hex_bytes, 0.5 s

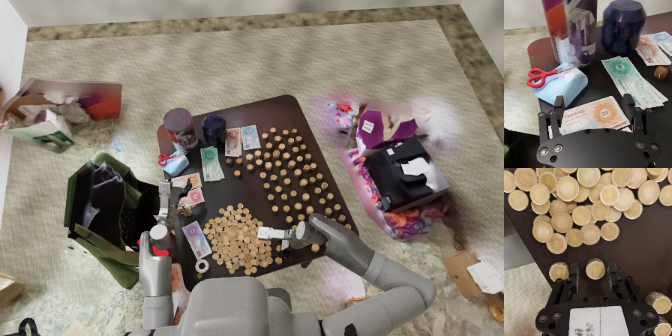R 97 1202 293, -34 94 5, 14 0 99, 35. L -298 1128 540, 8 24 97, 100 0 -8, 70. Camera 1238, -1 88 47, 100 1 0

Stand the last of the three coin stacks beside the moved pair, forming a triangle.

8DBB1676F8167F67ED65F800800800800800800000
